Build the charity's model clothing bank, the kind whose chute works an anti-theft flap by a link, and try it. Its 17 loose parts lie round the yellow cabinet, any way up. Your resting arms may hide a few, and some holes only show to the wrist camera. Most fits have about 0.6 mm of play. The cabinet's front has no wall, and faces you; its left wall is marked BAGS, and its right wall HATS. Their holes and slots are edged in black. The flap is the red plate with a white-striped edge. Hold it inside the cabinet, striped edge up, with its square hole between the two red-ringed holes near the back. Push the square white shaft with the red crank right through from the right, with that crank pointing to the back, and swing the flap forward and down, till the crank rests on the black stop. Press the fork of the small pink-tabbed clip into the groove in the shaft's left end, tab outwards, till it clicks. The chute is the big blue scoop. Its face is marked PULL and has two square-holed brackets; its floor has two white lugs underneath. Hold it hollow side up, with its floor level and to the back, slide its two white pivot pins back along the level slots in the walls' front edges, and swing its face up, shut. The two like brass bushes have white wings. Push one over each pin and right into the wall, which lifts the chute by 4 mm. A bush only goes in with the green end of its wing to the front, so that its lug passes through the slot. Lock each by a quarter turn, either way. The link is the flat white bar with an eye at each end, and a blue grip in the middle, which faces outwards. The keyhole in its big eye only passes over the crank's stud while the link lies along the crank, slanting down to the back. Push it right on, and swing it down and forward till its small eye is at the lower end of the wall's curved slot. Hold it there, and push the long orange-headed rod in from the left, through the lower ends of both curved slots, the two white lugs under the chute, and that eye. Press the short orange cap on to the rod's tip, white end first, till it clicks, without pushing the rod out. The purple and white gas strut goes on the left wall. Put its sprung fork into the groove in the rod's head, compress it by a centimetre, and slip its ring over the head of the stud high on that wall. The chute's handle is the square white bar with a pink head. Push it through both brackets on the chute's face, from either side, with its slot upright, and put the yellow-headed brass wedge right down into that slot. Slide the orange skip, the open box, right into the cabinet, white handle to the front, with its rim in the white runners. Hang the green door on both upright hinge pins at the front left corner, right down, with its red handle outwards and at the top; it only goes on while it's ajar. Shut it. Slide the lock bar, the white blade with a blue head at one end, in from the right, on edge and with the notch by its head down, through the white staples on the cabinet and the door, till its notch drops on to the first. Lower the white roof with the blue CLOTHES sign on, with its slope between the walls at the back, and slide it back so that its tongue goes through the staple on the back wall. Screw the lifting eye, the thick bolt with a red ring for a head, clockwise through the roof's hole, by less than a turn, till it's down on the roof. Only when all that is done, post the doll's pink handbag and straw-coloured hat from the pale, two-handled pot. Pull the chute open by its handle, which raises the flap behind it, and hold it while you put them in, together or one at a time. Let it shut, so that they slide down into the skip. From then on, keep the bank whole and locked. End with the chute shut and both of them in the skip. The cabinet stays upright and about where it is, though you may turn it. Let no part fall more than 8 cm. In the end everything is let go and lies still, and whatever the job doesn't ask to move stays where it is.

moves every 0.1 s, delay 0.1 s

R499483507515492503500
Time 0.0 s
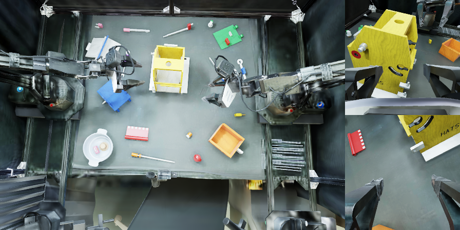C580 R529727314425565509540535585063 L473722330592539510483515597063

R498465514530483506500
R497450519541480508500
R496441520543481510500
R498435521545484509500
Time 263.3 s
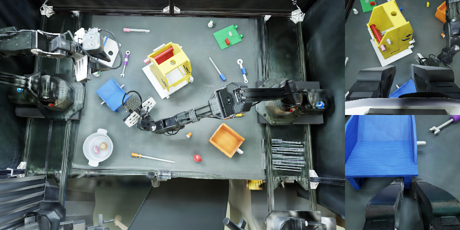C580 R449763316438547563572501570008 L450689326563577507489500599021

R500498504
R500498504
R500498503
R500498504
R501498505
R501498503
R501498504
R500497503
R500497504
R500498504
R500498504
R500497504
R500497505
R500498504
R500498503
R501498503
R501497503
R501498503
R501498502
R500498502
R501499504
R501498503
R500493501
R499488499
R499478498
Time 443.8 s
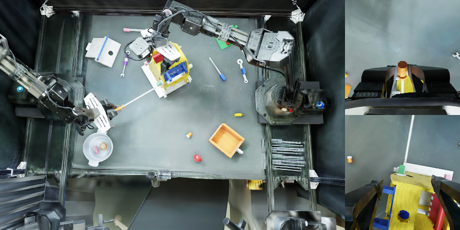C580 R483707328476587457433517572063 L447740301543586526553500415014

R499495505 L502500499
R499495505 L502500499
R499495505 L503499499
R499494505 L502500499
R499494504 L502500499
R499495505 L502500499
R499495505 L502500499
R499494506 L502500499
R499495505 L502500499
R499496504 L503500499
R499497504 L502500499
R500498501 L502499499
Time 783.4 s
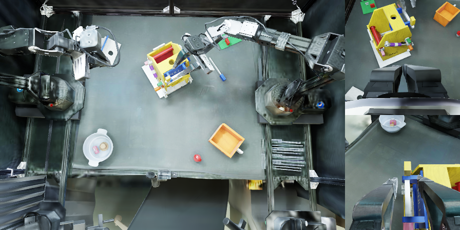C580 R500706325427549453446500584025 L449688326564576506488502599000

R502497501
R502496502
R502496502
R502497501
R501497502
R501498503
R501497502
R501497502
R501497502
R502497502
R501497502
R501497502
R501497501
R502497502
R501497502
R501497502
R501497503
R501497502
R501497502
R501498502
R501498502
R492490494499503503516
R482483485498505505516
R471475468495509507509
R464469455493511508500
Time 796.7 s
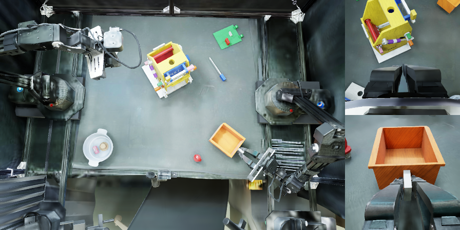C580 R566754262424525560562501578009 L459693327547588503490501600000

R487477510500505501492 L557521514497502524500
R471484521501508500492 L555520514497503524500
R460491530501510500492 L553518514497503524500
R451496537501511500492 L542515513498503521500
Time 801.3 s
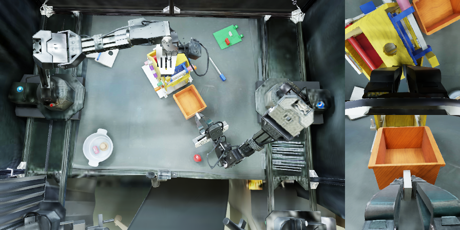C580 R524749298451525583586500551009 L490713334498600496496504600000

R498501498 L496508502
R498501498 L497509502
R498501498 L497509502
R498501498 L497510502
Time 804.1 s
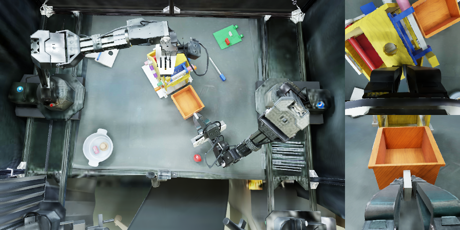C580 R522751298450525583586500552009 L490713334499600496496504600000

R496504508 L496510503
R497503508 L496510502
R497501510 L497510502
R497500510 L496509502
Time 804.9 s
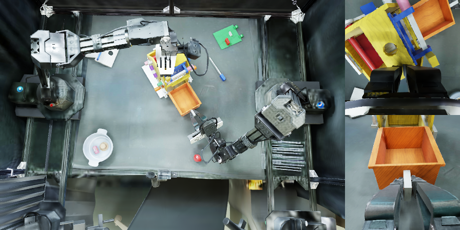C580 R519752302450525583586500552009 L490713334499600496496504600000

R502499504 L497509502
R502498504 L496511502
R502498505 L496510502
R502499505 L497510501
R502499505 L497510502
R502499504 L497510502
R502499504 L496510502
R503499504 L496510502
R502499505 L496510502
R502499504 L496510502
R503499504 L497510502
R502498504 L497510502
R502499505 L497510502
R502499504 L497510502
R502498504 L497510502
R503499504 L497510502
R503499505 L496510502
R503499505 L496510502
R502499504 L496510502
R502499505 L497510502
R502499505 L496510502
R503499505 L496510502
R503498505 L497510502
R503497507501502501492 L496510502
R503498507 L497510503
R503498506 L496510502
R503498506 L496510503
R503499506 L496511502
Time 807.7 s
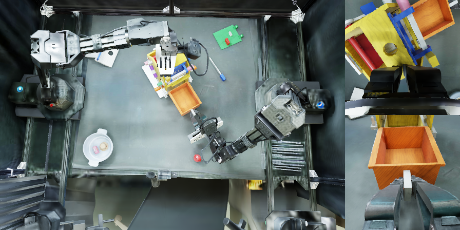C580 R519752302450524583586500551009 L490713334499600496496504600000

R503499505 L497510502
R503499505 L497510502
R503498505 L496510502
R503499505 L496510503
R503499505 L497510502
R503498505 L496510502
R503498505 L496510502
R503499505 L497510502
R503499505 L496510502
R503499505 L497510502
R503499505 L496510502
R503499505 L497510502
R503499505 L496510502
R503499505 L497510502
R503499505 L497510502
R502499504 L496510503
R501499503 L497510502
R501498502 L496510502
R501498501 L496510502
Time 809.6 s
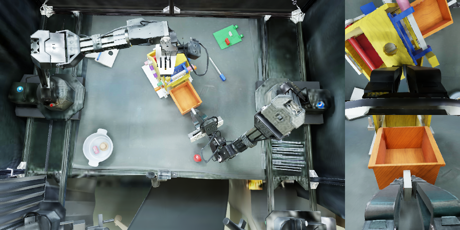C580 R520752303451524584586500551009 L490713334499600496496504600000

L497510502
L497510502
R500499499499499501492 L497509502
R499499498 L496510502
R499499498 L496510503
L497511502
R499499498 L496510502
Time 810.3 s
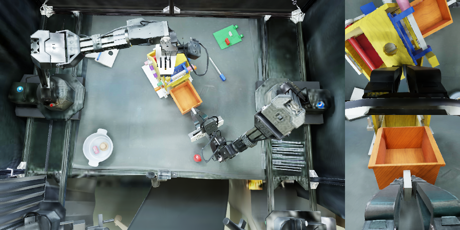C580 R520752303450524583586500551009 L490713334499600496496504600000

R499499498 L496510503
L497510502
R499500498 L497509502
L497510503
L497511503
L496511502
L497510503
L497510502
R500501498500499499493 L497511502
L497510502
L497511502
L497510502
L497510502
L496509502
L497511502
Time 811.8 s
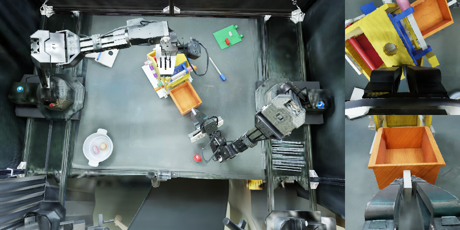C580 R519752303450524583586501552009 L490713334499600496496504600000

L497510502
L497509502
L496510503
L497510502
R499500503 L496510502
R496500505 L497510502
R497500506 L497510502
R496500509 L496510502
R495499510 L497511503
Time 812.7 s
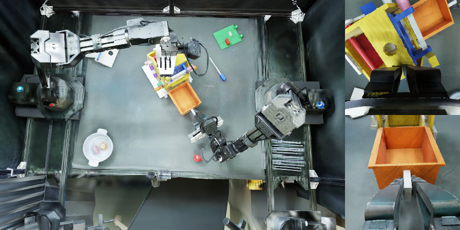C580 R519752303449524582585500553009 L490713334499600496496504600000

R496499509 L496510503
R496499509 L496511502
R496500510 L496511503
R497500509 L497510502
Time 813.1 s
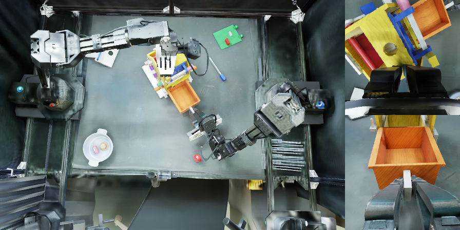C580 R518752304449524582585500553009 L490713334499600496496504600000

R495500511 L497510502
R494500514 L497510502
R494499511 L496510502
R500500500 L497510502
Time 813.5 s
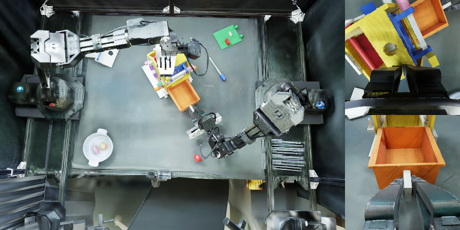C580 R517752307449524583585500552009 L490713334499600496496504600000

R500500500 L497510502
L497510502
L496510503
R499500502 L497510502
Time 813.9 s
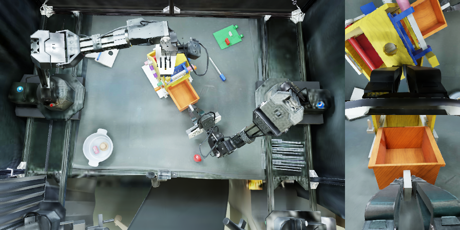C580 R517752307449524583585500552009 L490713334499600496496504600000

R498499504 L496511502
R497498507 L496511502
R495498507 L497511502
R494498509 L497511502
R494499509 L497511502
R495499509 L496510502
R495500509 L497510502
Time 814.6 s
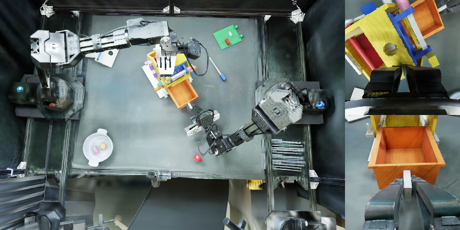C580 R516752309450524583585500552009 L490713334499600496496504600000

R495500509 L497510502
R495500509 L497509502
R495499509 L496509502
R496499507 L497510502
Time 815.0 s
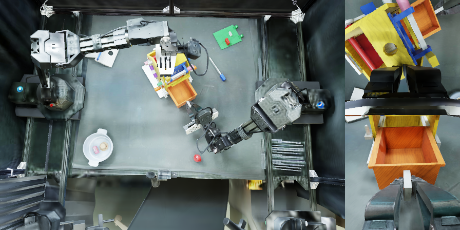C580 R514752311449525583585500552009 L490713334499600496496504600000

R497499505 L497510502
R498499503 L496510502500500503500
R499499503 L497510502
R499499503 L497510502
R499499502 L497510502
R498498503 L497510502
R499499503 L497510502
R499499503 L497510502
R499499502 L497510502
R499499503 L497510502
R499499503 L497511502
R498498502 L497510502
R499499502 L497510502
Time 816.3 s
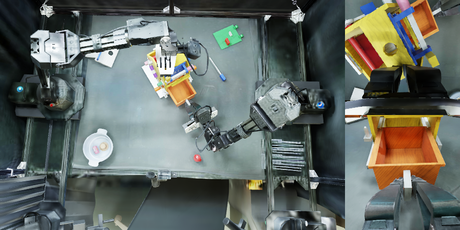C580 R514752312449525583585500552009 L490713334499600496496504600000

L496511502
L497510502
L497510502
L496511502
L497511502
L496511502
R498499503 L496511502
R496499505 L497510502
R496499507 L496511502
R496500507 L497510502
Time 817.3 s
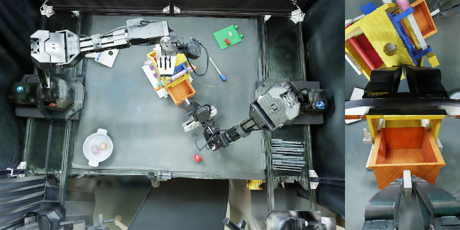C580 R513752314449524583585500552009 L490713334499600496496504600000

R496500507 L497510502
R496500506 L497510502
R496500506501500500492 L497510502
R497501507 L497510502
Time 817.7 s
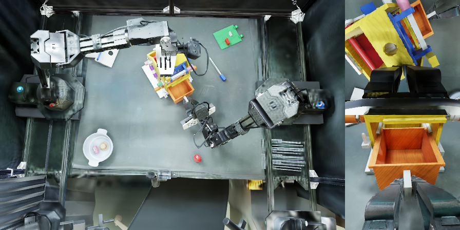C580 R511752316449524583585500552009 L490713334499600496496504600000

R497500506 L497510502
R496501507 L497510502
R496501508 L497510502
R495501509502501501493 L496510502
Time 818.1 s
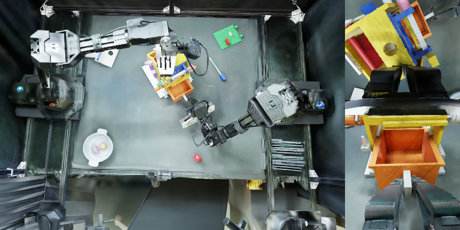C580 R511752317449524583585500552009 L490713334499600496496504600000

R500500500500500500493 L497510502
R500500500 L497510502
L497510502
L497510502
R499502503 L497510502
R497503505 L497510502
R496503506 L497511502
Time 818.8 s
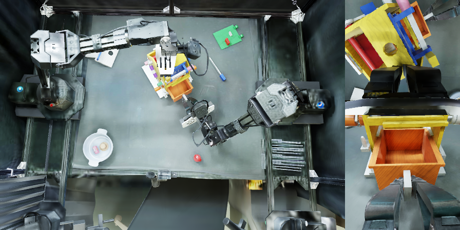C580 R510752318449523583585500553009 L490713334499600496496504600000

R495503507501501500493 L497511502
R496504510503501500493 L496511502
R496504511504502500493 L497511502
R496504510504502500492 L497511501
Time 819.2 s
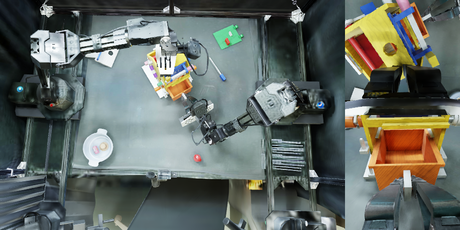C580 R510752319449522583585500553009 L490713334499600496496504600000

R494503510503502500492 L497510502
R495502511 L496511502
R495503510 L496511502
R495502510501500500492 L497512502
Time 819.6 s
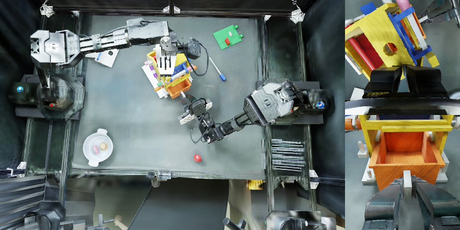C580 R508752321449520584585499553009 L490713334499600496496504600000

R495503510 L496511503
R496504510 L496512502
R496504510 L497511502
R495503511503501500492 L497511502
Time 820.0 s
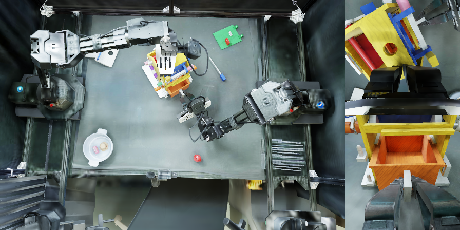C580 R507752323448519583585500553009 L490713334499600496496504600000

R496503511504501501492 L497511502
R495502510505500501492 L496511502500500503500
R496503510503501500492 L497511501
R496503511 L496511502
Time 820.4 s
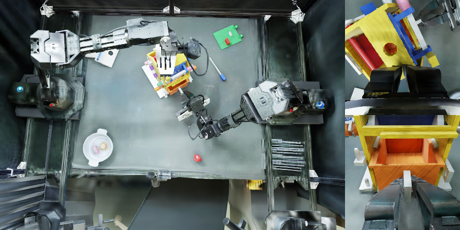C580 R506752326447516583584499553009 L490713334499600496496504600000

R496503511 L496511501500500503500
R496503511501503501492 L496511502500500503500
R496503511501503501492 L496511501500500503500
R495503511 L496510502
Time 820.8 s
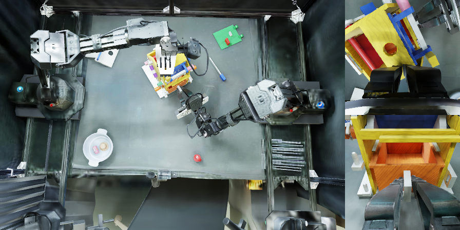C580 R505752328447515584585498553009 L490713334499600496496503600000

R496503510 L496511501500500503500
R496504510 L496511502500500503500
R496504511501501499492 L496512501500500503500
R496504510 L497511502
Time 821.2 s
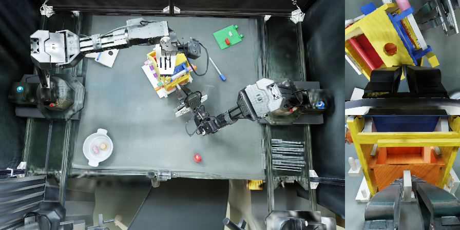C580 R503752330448514584585499553009 L490713334499600496496503600000

R495503510 L496512502500500503500
R495505511 L496512502500500503500
R495504510501502500492 L496512501500500503500
R495504511502502501492 L496511501
